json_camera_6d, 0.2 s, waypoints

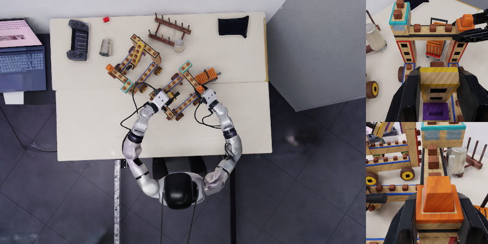R 76 -170 1332, -64 -72 29, 75 -66 3, 31. L -57 -127 1261, 65 -55 52, 66 75 -3, 31. Camera 1505, 0 -5 -100
{"right": {"position": [0.076, -0.170, 1.332], "rotation": [-0.167, -0.238, -0.957, 0.753, -0.657, 0.032], "gripper": 0.031}, "left": {"position": [-0.057, -0.127, 1.261], "rotation": [0.375, -0.365, -0.852, 0.660, 0.751, -0.030], "gripper": 0.031}}

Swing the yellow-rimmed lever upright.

{"right": {"position": [0.076, -0.170, 1.332], "rotation": [-0.167, -0.238, -0.957, 0.753, -0.658, 0.032], "gripper": 0.000}, "left": {"position": [-0.055, -0.130, 1.262], "rotation": [0.412, -0.397, -0.820, 0.660, 0.751, -0.032], "gripper": 0.000}}
